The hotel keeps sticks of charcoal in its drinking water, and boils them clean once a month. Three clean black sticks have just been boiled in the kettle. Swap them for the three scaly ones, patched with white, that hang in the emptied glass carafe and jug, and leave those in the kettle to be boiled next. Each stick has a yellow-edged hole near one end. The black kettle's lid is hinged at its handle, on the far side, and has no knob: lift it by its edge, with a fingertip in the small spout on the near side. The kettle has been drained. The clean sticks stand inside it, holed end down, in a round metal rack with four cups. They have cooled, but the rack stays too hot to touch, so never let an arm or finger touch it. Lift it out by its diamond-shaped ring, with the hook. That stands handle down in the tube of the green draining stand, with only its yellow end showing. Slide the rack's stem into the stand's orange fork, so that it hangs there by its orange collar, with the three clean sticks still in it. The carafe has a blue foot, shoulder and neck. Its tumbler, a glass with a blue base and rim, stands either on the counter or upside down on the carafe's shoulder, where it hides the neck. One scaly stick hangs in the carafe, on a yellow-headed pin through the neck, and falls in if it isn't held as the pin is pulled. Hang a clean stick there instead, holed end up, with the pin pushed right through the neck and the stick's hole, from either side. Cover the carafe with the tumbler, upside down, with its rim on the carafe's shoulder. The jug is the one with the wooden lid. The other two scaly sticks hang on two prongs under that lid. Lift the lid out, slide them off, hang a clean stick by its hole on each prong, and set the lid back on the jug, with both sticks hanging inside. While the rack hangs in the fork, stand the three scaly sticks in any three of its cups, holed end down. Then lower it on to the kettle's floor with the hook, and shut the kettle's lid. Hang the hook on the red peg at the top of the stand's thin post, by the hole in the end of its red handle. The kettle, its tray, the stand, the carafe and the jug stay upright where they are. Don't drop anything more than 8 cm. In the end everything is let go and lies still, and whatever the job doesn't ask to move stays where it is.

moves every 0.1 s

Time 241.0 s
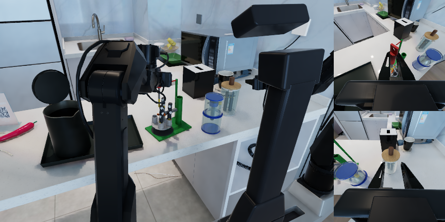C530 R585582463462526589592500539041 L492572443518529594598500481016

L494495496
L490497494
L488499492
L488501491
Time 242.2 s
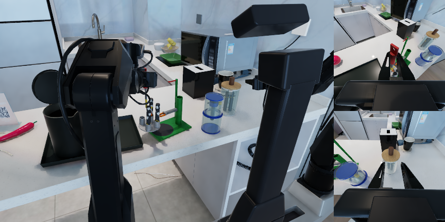C530 R585582463462526589592500539041 L480568435518528594598500481016

L500502499
L500502499
L500502499
L500502500
L500502500
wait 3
L492498495
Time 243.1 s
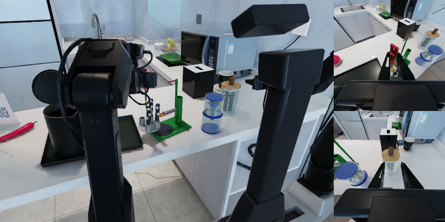C530 R585582463462526589592500539041 L480569435518528594598500481016

L484495489
L475482485501497500490
L471470484502495500490
L473457488503493500490
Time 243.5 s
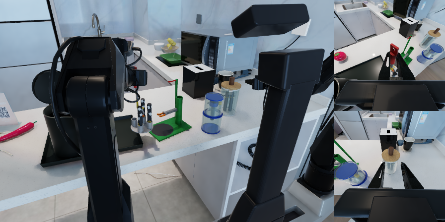C530 R585582463462526589592500539041 L471564430515530594599499484016

L475449492503492501490
L478446494503492501490
L478447495503492500490
L478449495502492500490
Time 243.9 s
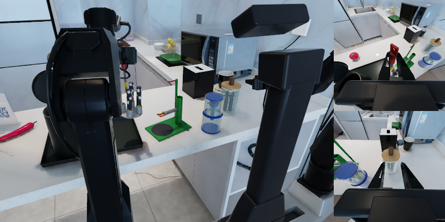C530 R585582463462526589592500539041 L463546427506529595600500493016

L477451495502491500490
L470454495502490500490
L464460495500490500490
L458479496499490500490
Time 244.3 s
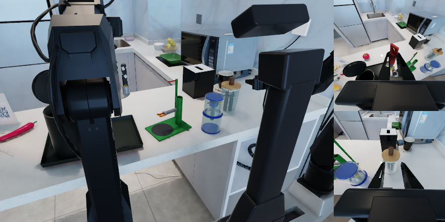C530 R585582463462526589592500539041 L452526422494526596600501506016

L456494497499491500490
L457509496497492499490
L459512495497492499490
L461513494498493499490
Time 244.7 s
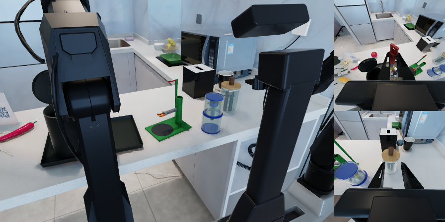C530 R585582463462526589592500539041 L438525418484526595599501516016

L462512494498494499490
L461511493498493499490
L460511493499493499490
L460512494499493499490
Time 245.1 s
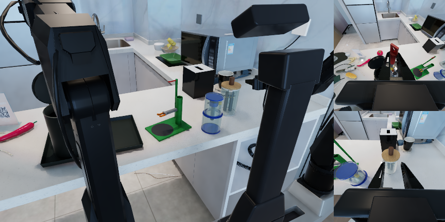C530 R585582463462526589592500539041 L425526413477526594597501524016

L460514493498493499490
L465513495498494499490
L470512497498495499490
L479511500499497499490
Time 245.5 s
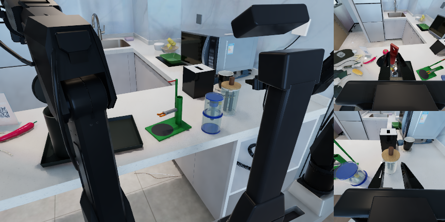C530 R585582463462526589592500539041 L414528410470526592595502530016

L484510502
L490509503
L493508504
L495508505
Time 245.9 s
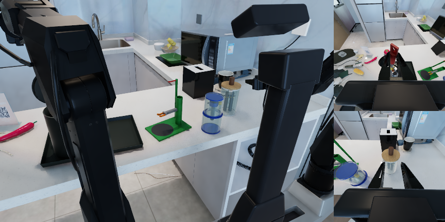C530 R585582463462526589592500539041 L412528409469526592595502531016

L495508505
L495508505
L495508505
L496506504
L498504503
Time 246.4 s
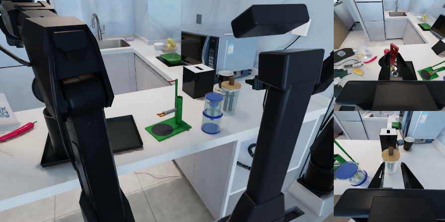C530 R585582463462526589592500539041 L411530410470527591595501531016

L499501501
hold
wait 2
L499506501
L498513501500500499490
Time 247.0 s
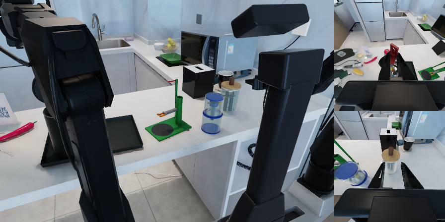C530 R585582463462526589592500539041 L410532411470527591595501531016

L499519500
L500520499
L502522498
L504525496
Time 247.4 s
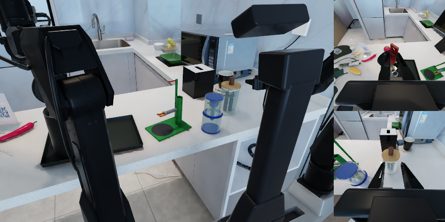C530 R585582463462526589592500539041 L408543412470529591595500531016

L505526495
L506525495
L505523496
L505523496
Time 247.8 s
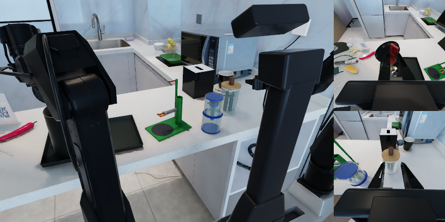C530 R585582463462526589592500539041 L408556412470529591595500531016

L506524497
L505525498
L505524498
L504524499
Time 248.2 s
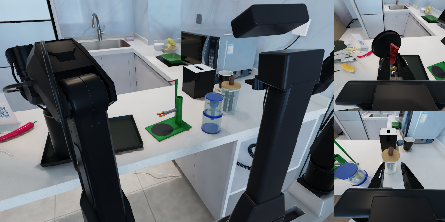C530 R585582463462526589592500539041 L409566411470527592595501531016

L503521500
L502517500
L500515500
L499515500
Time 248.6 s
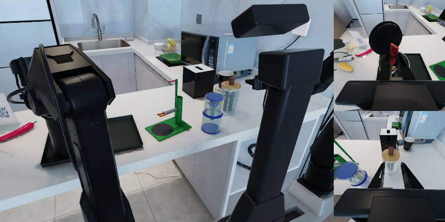C530 R585582463462526589592500539041 L409571411470526592595501531016

L499510500
L499507499
L500505499
L499505499
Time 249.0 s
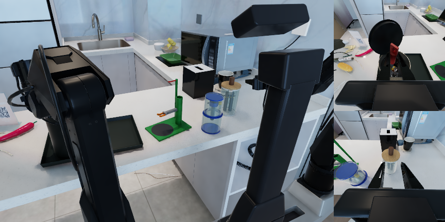C530 R585582463462526589592500539041 L409572411470526592595501531016

L499505499
L499505499
L499505499
L500505499
L500503499
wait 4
L499504498499499500490
L499508497
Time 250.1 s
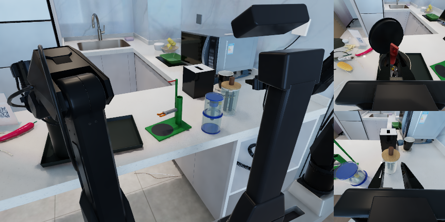C530 R585582463462526589592500539041 L409573411470527591595500531016

L498507494
L496503491
L495500490
L496498491
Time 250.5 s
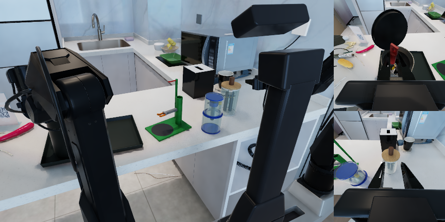C530 R585582463462526589592500539041 L407576408469529591595500532016

L497496491
L498495491
L498488493
L500480496
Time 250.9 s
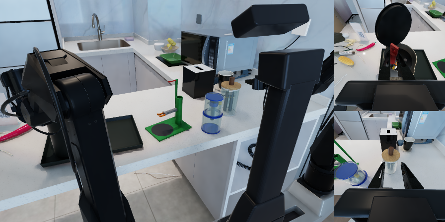C530 R585582463462526589592500539041 L405577405469531590594498533016

L501462498502501502490
L502446499503501503490
L502437498504500505490
L504436498503501505490
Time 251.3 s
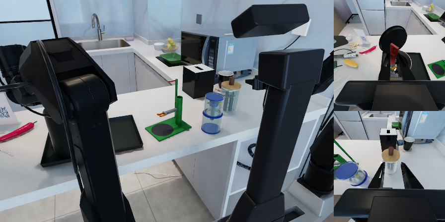C530 R585582463462526589592500539041 L405563405470531590595498532016

L504445498503501504490
L503453498503500503490
L504467498502500502490
L504475498502500503490
